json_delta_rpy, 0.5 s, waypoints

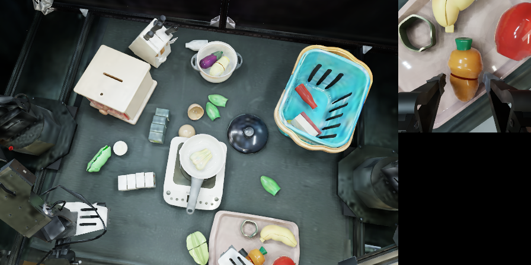R -243 -155 25, 13 -12 -99, -65 -76 1, 47. L -185 248 47, -3 -2 -100, 19 -98 2, 54. Camera -116 -11 714, 26 4 -96, 15 -99 0

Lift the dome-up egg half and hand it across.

{"right": {"position": {"x": 28.1, "y": 14.5, "z": 90.0}, "rotation": {"roll": 9.3, "pitch": 2.1, "yaw": -11.4}, "grip": 0.94}, "left": {"position": {"x": 5.0, "y": 6.9, "z": -30.0}, "rotation": {"roll": 1.3, "pitch": -1.1, "yaw": 0.1}}}
